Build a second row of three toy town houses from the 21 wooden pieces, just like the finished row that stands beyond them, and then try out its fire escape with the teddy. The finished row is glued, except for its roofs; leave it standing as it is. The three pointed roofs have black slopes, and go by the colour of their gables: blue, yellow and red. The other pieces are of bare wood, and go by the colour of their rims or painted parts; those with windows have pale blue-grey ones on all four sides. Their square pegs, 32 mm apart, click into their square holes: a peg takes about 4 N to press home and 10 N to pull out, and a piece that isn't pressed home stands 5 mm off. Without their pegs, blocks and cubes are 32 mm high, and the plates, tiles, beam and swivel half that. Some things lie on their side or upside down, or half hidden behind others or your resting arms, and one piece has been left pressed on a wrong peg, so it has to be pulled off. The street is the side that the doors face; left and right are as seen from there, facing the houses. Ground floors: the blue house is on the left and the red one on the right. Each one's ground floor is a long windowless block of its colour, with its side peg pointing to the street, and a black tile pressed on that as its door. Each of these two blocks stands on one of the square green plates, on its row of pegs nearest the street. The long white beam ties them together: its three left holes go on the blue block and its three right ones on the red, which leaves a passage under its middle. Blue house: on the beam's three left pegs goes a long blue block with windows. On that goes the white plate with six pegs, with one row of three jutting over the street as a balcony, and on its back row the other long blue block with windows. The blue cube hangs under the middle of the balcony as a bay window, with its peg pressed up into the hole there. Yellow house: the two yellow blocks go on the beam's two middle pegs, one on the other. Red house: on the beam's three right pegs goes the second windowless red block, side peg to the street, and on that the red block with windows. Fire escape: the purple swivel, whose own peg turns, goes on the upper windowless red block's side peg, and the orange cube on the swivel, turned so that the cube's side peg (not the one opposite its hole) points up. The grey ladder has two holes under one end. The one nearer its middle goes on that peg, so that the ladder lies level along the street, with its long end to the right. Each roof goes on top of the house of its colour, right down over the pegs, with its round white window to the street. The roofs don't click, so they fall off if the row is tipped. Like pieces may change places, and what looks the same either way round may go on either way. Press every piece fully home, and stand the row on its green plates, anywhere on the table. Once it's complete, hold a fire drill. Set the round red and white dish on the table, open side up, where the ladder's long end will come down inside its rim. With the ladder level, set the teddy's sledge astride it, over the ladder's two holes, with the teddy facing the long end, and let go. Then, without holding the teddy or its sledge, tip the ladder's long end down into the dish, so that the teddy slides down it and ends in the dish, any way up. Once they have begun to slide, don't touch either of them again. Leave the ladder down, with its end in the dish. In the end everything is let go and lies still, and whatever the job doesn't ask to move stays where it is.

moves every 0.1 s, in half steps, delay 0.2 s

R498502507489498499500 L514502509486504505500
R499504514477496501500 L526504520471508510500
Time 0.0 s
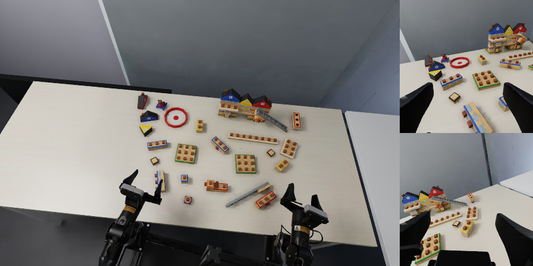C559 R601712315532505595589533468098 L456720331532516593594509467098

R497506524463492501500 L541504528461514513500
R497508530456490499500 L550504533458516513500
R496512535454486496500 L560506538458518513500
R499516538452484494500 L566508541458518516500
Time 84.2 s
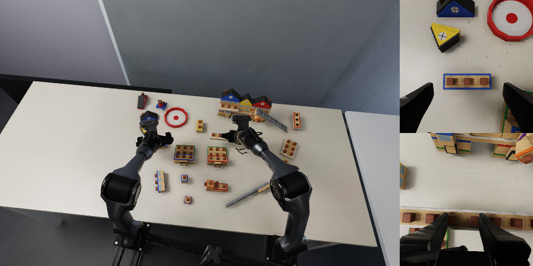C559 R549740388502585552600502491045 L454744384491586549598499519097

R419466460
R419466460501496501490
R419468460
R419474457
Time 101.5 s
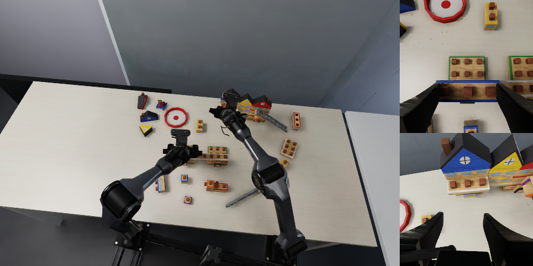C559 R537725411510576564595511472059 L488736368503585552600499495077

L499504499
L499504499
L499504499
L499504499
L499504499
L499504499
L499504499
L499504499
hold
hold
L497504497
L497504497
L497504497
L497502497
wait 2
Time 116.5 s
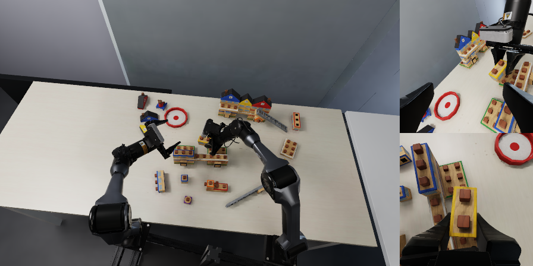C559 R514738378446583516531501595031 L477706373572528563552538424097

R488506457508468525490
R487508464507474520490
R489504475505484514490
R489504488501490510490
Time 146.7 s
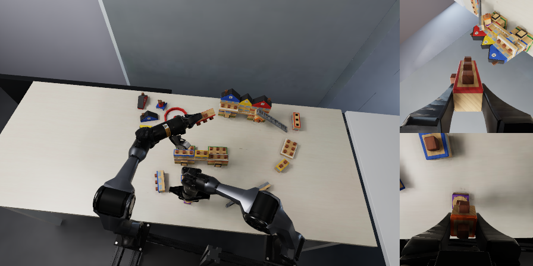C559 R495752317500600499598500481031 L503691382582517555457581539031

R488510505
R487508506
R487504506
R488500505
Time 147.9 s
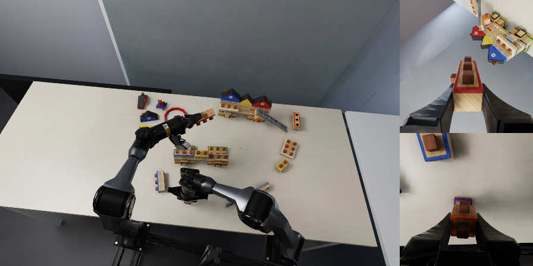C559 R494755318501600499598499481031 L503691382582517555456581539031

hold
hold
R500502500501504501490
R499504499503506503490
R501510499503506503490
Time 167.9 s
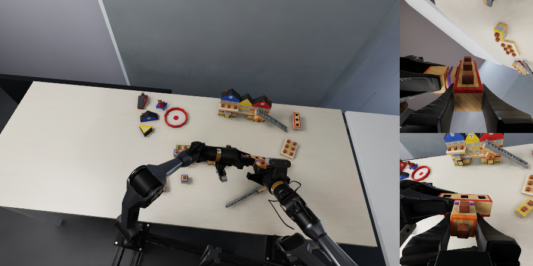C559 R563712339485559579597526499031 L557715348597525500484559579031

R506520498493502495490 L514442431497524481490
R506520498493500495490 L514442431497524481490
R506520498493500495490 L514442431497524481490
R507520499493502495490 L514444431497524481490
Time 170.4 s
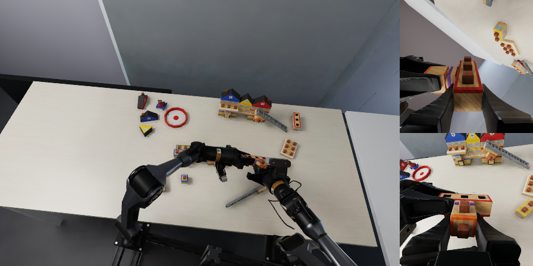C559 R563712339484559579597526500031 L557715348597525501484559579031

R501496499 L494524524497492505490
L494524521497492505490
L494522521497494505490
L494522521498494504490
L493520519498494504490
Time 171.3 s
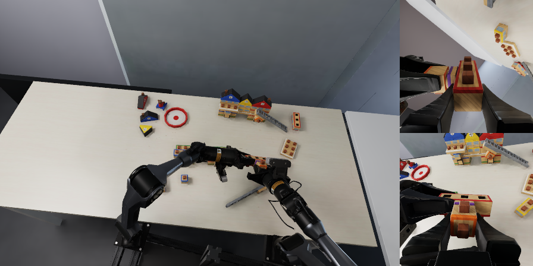C559 R564712339485560579597526499031 L557715348597525500484560578031

R499496501 L495512515501494504490
R499496501 L495512515501496504490
R499496501 L493510514501496504490
R499496501 L493510514
R499496501 L495510512
L495508512
L495508512
L495508512
L495510512
L495510512
L495510512
L495510512
L495510512
R500502500 L500498497500500500490
R501506499499500499490 L504486483499506496490
R501506499501494489490 L502486485500506497490
R501506499504486480490 L504488486500506497490
R501506499507474462490 L504488486500506497490
R501506499509464450490 L504488486500506500490
R503506500511452434490 L504488486500508500490
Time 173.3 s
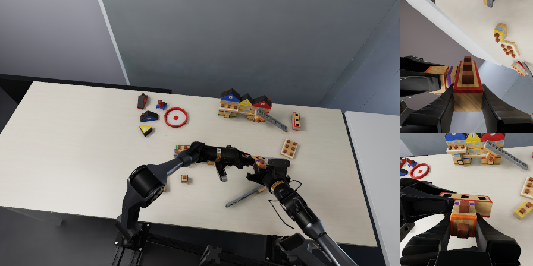C559 R564712339485559579598521503031 L557715348597525500484560578031

R503506500513446424490 L504490486499508501490
R501508499512442417490 L504492486499508501490
R501510499514440416490 L504494486499508501490
R504510499514440413490 L504494486499508501490
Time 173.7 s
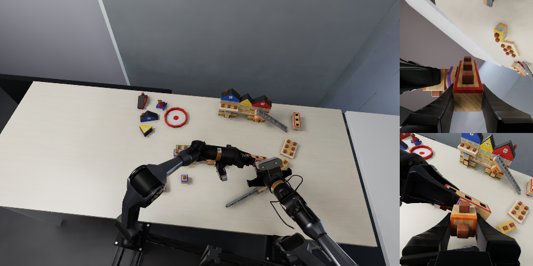C559 R564711339484558580595486529031 L557714348596526499484560578031

R503510500513438412490 L504494486499508501490
R503510500513438412490 L502494487499508501490
R503508500513438412490 L502496490500508503490
R501508499514438413490 L503496492500506503490
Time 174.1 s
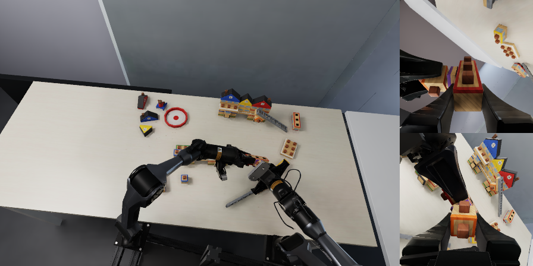C559 R564711339484558580564444553031 L557714348596528498484560578031

R503508500515438412490 L503496492500506503490
R501510501515438412490 L502498493498506504490
R500512500513438412490 L502498493498506504490
R500514500513438412490 L502500493498506504490
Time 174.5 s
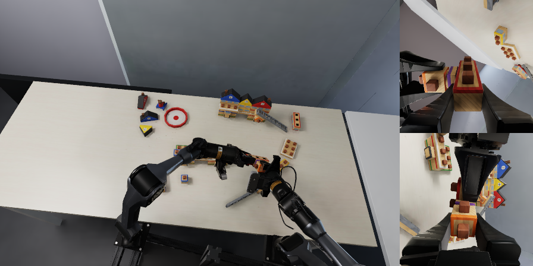C559 R564710340484558580510421560031 L557714348595529496484560578031

R500514500513438412490 L503502492498506504490
R500512500514440413490 L502500493498506504490
R500514500512440414490 L502500493498506504490
R500514500512446423490 L502502493498504504490
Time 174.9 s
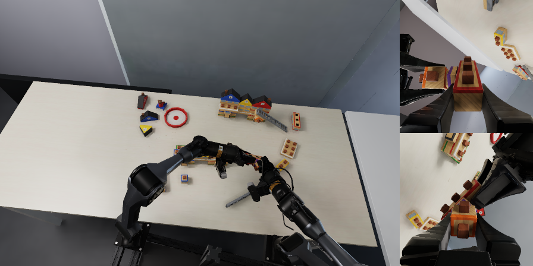C559 R563709340484558580454424546031 L557713348595531495485560578031

R499514499510450430490 L502500493
R500514497508460442490 L502500493
R501514499506466452490 L503498495500504503490
R501514499504476465490 L503498495
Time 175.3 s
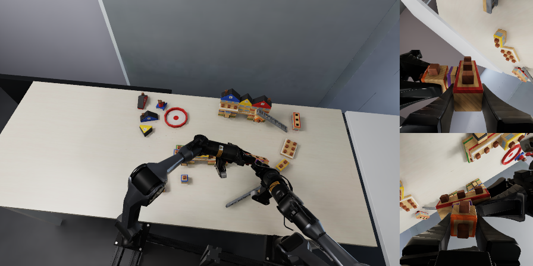C559 R562710340484559579417448522031 L557714348594533493484560578031

R501512499502482475490 L503498495
R500512500499490487490 L502496496
R501512499499494493490 L502496496
R501512499 L502496496
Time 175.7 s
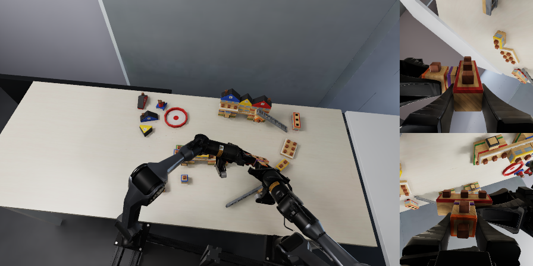C559 R562710339485560579407465508031 L557714348594534493484561578031

R501512499 L502496496
R501512499 L500496497
R501510499 L500496497
R501508499 L499496499
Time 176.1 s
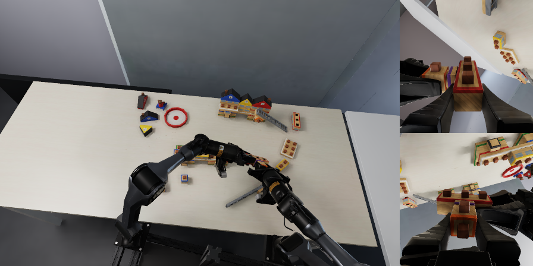C559 R562710339484559579406466507031 L557714348594535492484560578031

R501508499 L500494497
R501508499 L500494497
R501506499 L501496499
R501504499 L500496500
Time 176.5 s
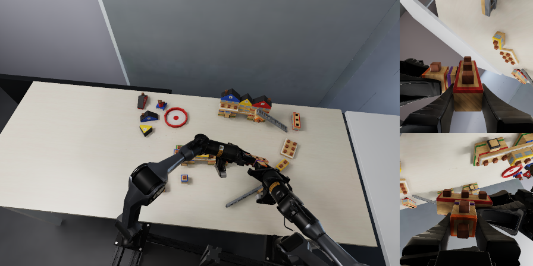C559 R562711339484559579406466507031 L557714348593535492484560578031

R501504499 L500494500
R501504499 L501494499
L501494499
L501496499
R501502499499502499526 L500496500
R501502499499502499526 L500496500
R502494490500500500518
R503484482 L501498507
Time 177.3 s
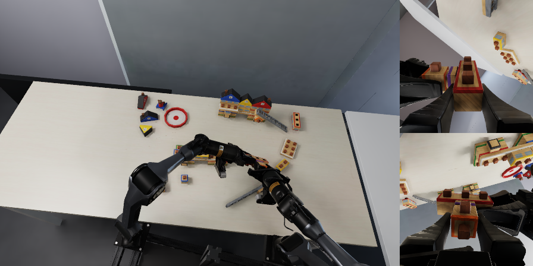C559 R563711339484560579406466507046 L557714347593534491485561578031

R503476468 L499498508
R504468459 L499500508
R506456449 L501500507
R508446442 L501500504
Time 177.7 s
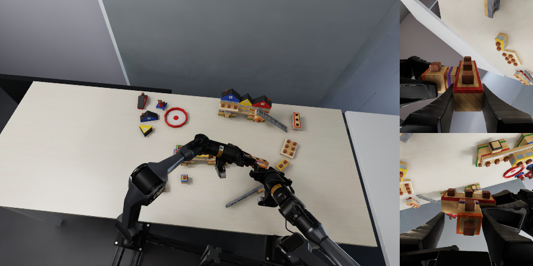C559 R564709335486560578406467508056 L557714347593534490486561578031

R504456459 L474486507489490499490
R501474477 L450472510479482497490
R490468477509492508500 L429462510469476495490
R481452466520482514500 L420460515462472493490
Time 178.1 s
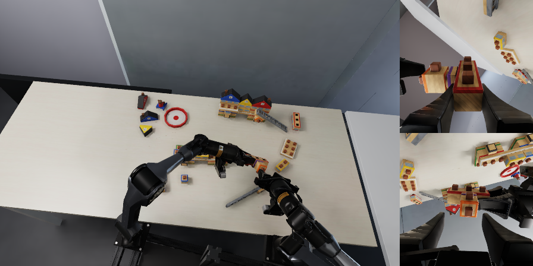C559 R566703328485560579406467507056 L555712347594534493483563576031

R482456471519484513500 L441474509471480494490
R466458479519478507500 L442474506471480494490
R446460487518474503500 L435472504469478492490
R452466491517478501500 L445478504473482494490
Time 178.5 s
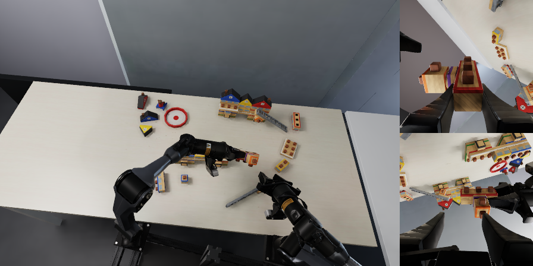C559 R562698324475552582408462496056 L544706350595530502475574563031

R443466502516480500500 L449476505475484493490
R431464510514482495500 L449478505475484490490
R418464513515480492500 L443476505474482488490
R409464521515482492540 L440474505474480488490
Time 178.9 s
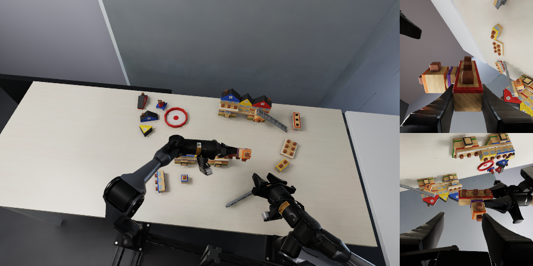C559 R554694323467546582408465483056 L535701351596527510472582551031

R409468527513486491540 L440472505474480488490
R409472530513488491528 L440474505475480487490
R417480533512492492509 L450480504478484487490
R430486535509494492500 L460486503482486489490
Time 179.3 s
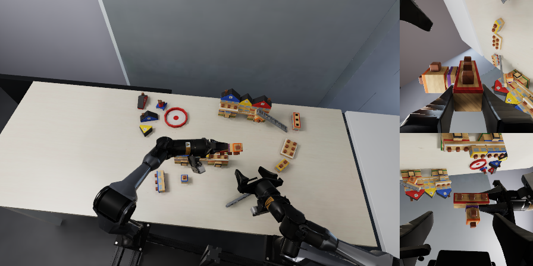C559 R543691327464544582407472475092 L526696352596523518472587539031

R438488533507496493500 L470490502485490492490
R447488528506496495500 L476492500486492493490
R456490523 L479496500488494495490
R469490514 L486500499490496495490
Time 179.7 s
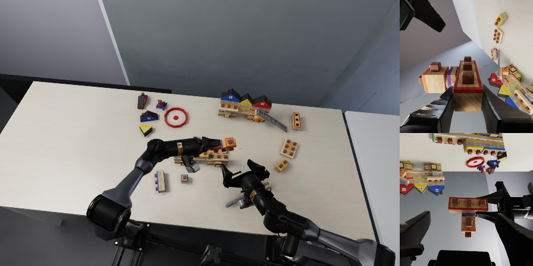C559 R533691332466543583406479472097 L520693353595519525474591531031

R476494516503500500500 L492502499492500497490
R482492516 L496504498493500498490
R481494517503502500500 L496504498493502498490
R482494516 L497506497
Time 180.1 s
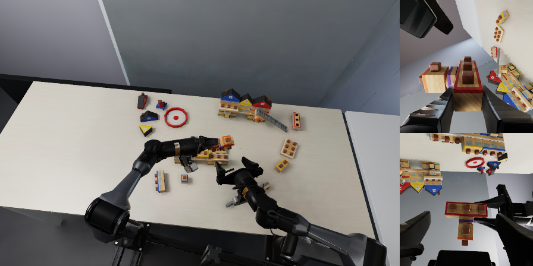C559 R529692335467544584405483472097 L518692353595518527474592528031

R482494516500502500500 L499506499
R483494517 L499506499
R486494515 L500506500
R490494509 L499506501
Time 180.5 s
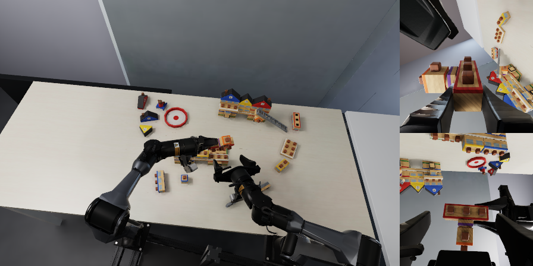C559 R528693337469544584405483474097 L518691353595518526475593527031

R490492504 L500506500
R489490502 L499506501
R490490501 L501504501
R490490501
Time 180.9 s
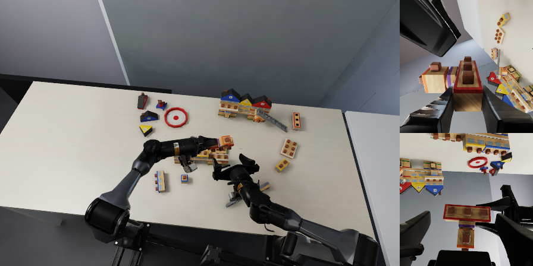C559 R528693338470545584405484475097 L518692353595518526476593526031

R491492502
R494496500
hold
hold
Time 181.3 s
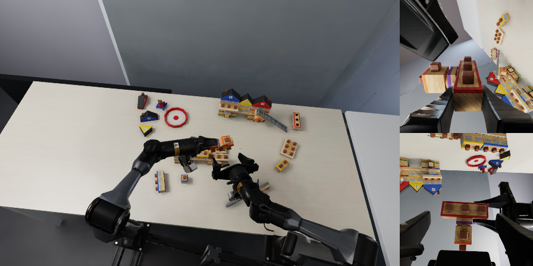C559 R526692339469544584405483474097 L518692353595518525476594526031

hold
R495508515
R488512526
R487514533
R487510530
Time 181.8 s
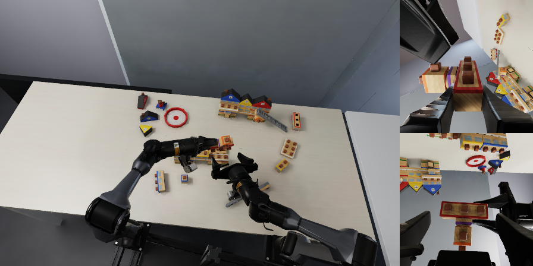C559 R526693340469544584405483474097 L518692353595518525476594526031

R490508525
R492506521
R493506519
R495504518
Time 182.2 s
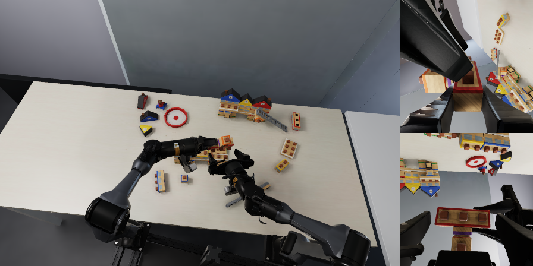C559 R524695345469545584405483474097 L518692353595518525476594526031

R496504517
R496504517
R496502511
R498500507
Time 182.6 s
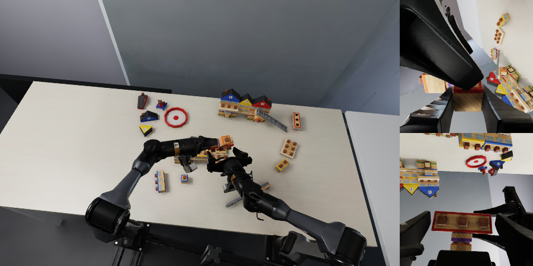C559 R523697347469544584405483474097 L518692353595518525476593526031

hold
R501496501
hold
hold
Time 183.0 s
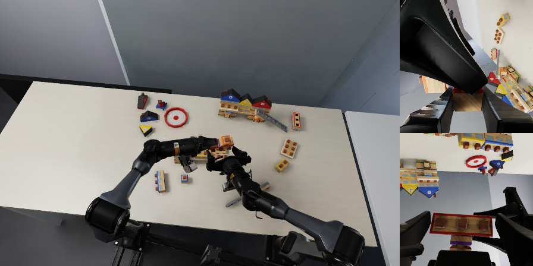C559 R522697348469544584405483474097 L518692353595518525476593526031

hold
R501498501503502500470
R501498501501502501470
R503500500500502500482
R499502499500500500490
R499502499500500500490
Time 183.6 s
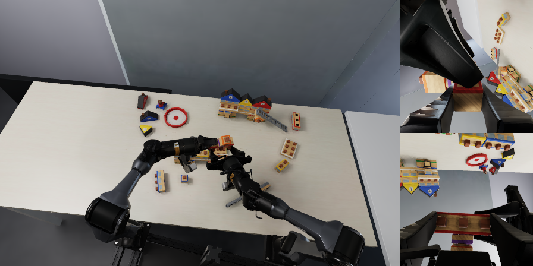C559 R523696348469543585405483474077 L518692353595518526475593526031

R499502499500500500490
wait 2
L500502500500498500525
L500502500500500500526
L482498495500500500517
L462496488
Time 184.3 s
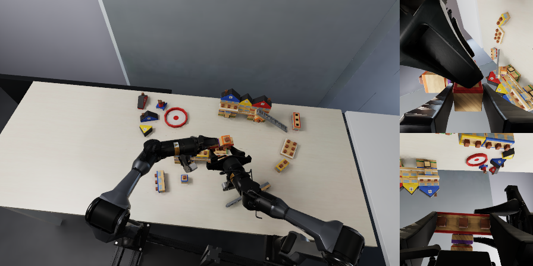C559 R523696348469543585405482475077 L518692353595518526475593526047

L439492479
L424488471
L438490472
R515502481495502510490 L466496477
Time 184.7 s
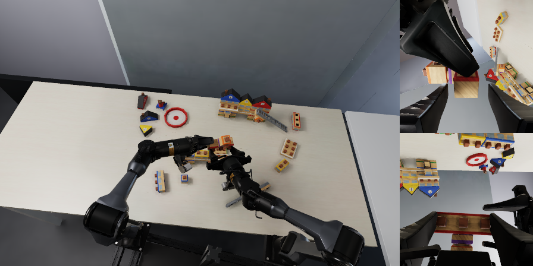C559 R523696348469543585405482475077 L512691353595518527475594525056

R530508465492506521490 L487500485
R535508464487514533490 L495502491
R530506471483520541490 L496500493
R522504483482522546490 L498502491
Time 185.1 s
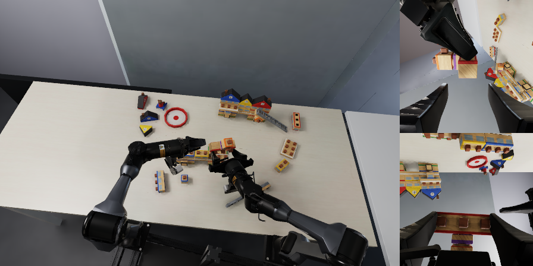C559 R525698346469544584405478477077 L506690351595517526476594526056

R522506489480524544490 L498502491
R522508491480526544490 L498500494
R522508494480526544490 L499500496
R521508497480528544490
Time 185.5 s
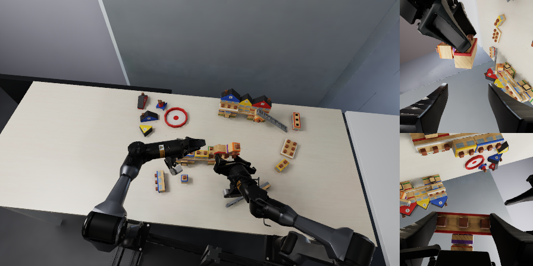C559 R528700343468545583411456490077 L506690350595517526476594526056

R521508500480530544490
R520508501480530544490
R521508503482532543490
R521510506482532543490
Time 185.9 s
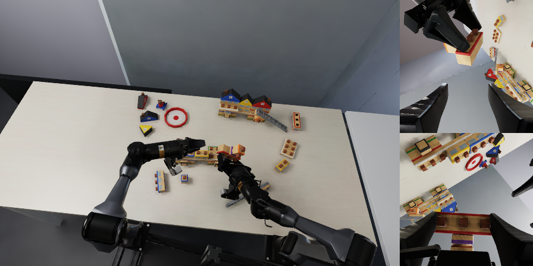C559 R530701342469547583422437506077 L506690350595517526476594526056

R522510507482532543490
R521512508480534541490
R519514507480534541490
R516516510480534541490
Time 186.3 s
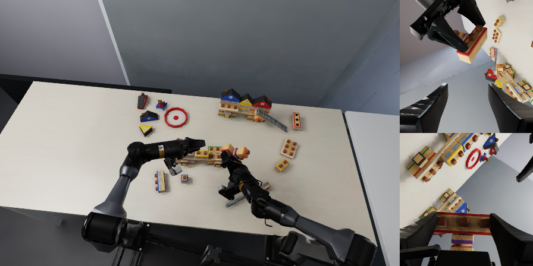C559 R532703342471548583440423523077 L506690350595517526476594526056

R518516511482534540490
R516516512482534540490
R515514511482534540490
R513514512482534540490
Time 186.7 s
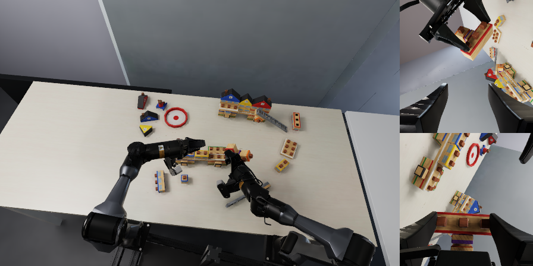C559 R533705343474550583463416539077 L506690350595517526476594526056

R512514513482536540490
R510512515483536541490
R509510516485536540490
R509510516485536540490
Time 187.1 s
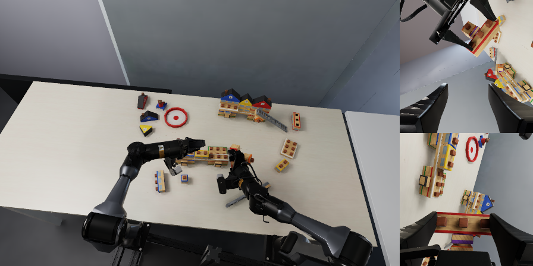C559 R535708345478553582491415553077 L506690350595517526476594526056

R509510516485538540490
R509510516485538540490
R509512516485538540490
R510512518486538539490
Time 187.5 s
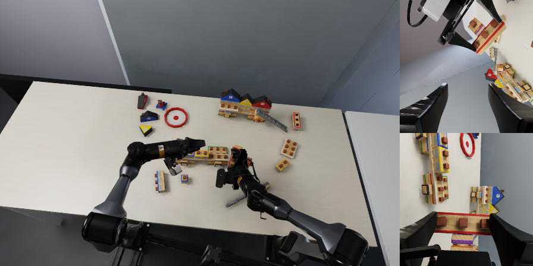C559 R536711347481555581514420558077 L506690350595517526476594526056

R509512519488538540490
R507512520488538540490
R506512519488538540490
R503512519489538539490
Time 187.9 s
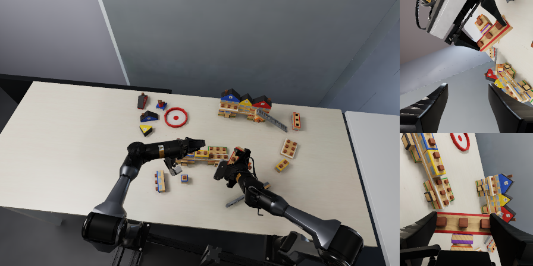C559 R537714349486558580543431558077 L506690350595517526476594526056

R503512519488540538490
R503512521488540538490
R504512523489540539490
R504514523489540539490
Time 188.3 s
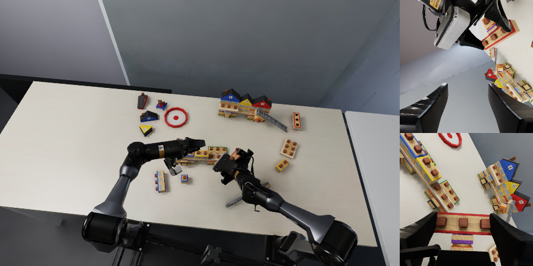C559 R537716351489561579563443553077 L506690350595517526476594526056

R504516523491542538490
R500516524491540538490
R498518525491542538490
R498518528489542536490
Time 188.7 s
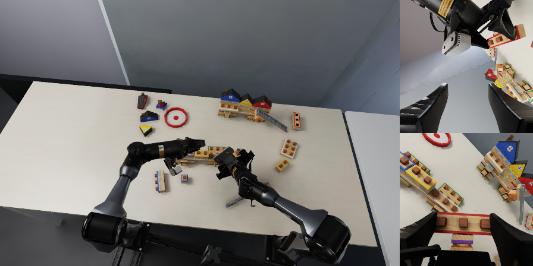C559 R537720354493563577582460541077 L506690350595517526476594526056

R497520530489542536490
R497522532491542535490
R494526535492544536490
R489526539492540531490
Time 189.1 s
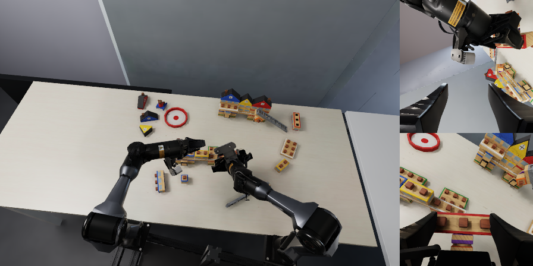C559 R535725358497567574596480522077 L506690350595517526476594526056

R488526538493534525490
R489522533496526520490
R493516528498522515490
R494514524498516510490
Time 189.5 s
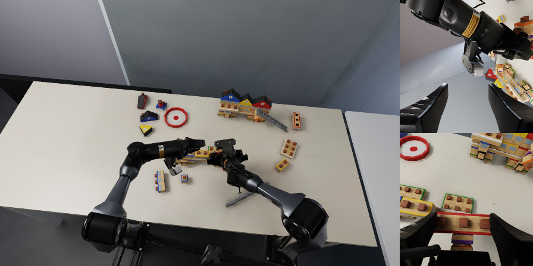C559 R532729363500569572600493507077 L506690350595517526476594526056

R494508521500510506490
R499508517500508503490
R499508514500506503490
R498506515500506503490
